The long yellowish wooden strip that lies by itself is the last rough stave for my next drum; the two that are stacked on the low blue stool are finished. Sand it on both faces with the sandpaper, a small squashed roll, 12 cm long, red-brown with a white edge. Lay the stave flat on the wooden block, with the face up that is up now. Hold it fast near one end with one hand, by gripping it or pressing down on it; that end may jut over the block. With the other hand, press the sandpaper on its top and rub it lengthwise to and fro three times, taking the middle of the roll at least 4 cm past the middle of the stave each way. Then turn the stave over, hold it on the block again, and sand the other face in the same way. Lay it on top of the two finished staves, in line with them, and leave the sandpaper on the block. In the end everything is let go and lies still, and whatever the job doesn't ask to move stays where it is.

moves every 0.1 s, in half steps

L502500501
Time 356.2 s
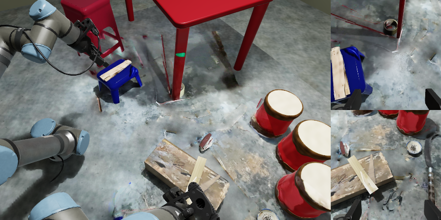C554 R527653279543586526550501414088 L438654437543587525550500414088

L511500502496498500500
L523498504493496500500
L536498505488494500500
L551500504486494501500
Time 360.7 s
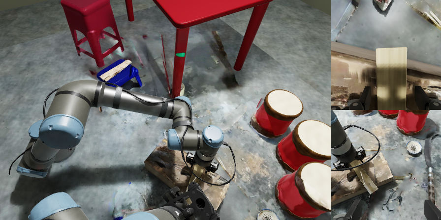C554 R527653279543586526550501414088 L545733339500600500592501461064

L499502502
L499502502
L499502502
L499504502
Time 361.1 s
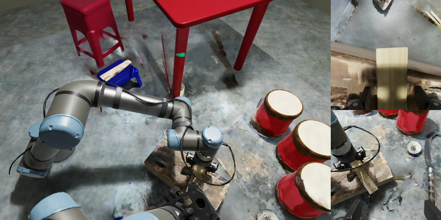C554 R527653279543586526550501414088 L545734339500600500592500461064

L499504502
L499504502
L499504502
hold
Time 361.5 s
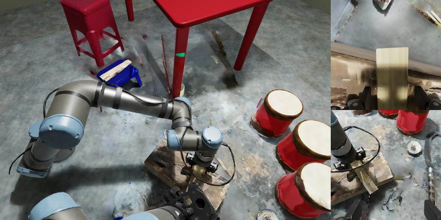C554 R527653279543586526550501414088 L545734339500600500592500461064

hold
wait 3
L500500500500500500460
L500500500500500500460
L500500500500500500460
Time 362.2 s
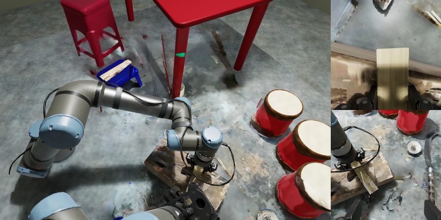C554 R527653279543586526550501414088 L545735339500600500592500461046

L500500500500500500460
L500500500500500500460
L500500500500500500460
L500500500500500500460
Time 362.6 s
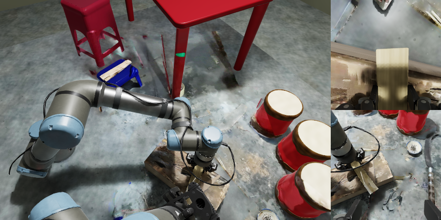C554 R527653279543586526550501414088 L545735339500600500592500461044

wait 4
L500492500
L500482500
L500474500
L503468499
L503476499
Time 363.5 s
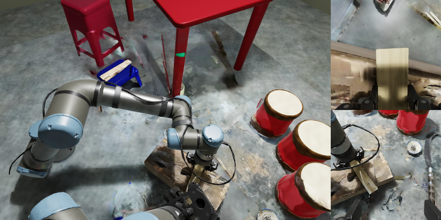C554 R527653279543586526550501414088 L544732339499600500592501461044

L502486501
L500492500
L500492500
L500494500
L500494500
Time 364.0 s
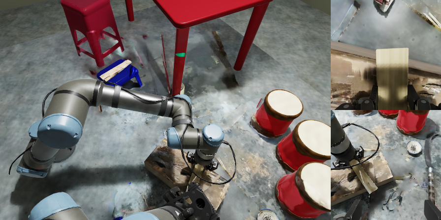C554 R527653279543586526550501414088 L545731339500600500592501461044

hold
hold
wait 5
L499500502500498500490
L494498506500490500490
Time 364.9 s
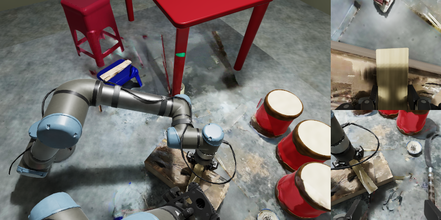C554 R527653279543586526550501414088 L544730339500600500592500461044

L486498513500480500490
L476496518500470500490
L468496523500462500490
L461494528500454500490
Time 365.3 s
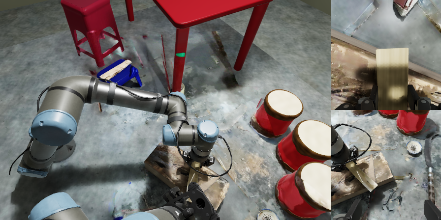C554 R527653279543586526550501414088 L540729343500600501598500480044

L454494531500448500490
L448494534500442500490
L441496533501438498490
L438498535501434498490
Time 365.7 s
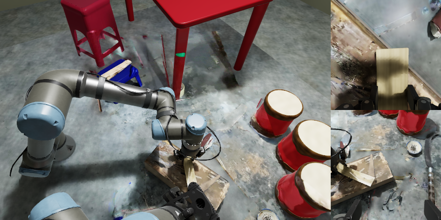C554 R527653279543586526550501414088 L531729348500600501599500512044

L434500533500432500490
L431502534500432500490
L432502530498432499490
L431504527498436499490
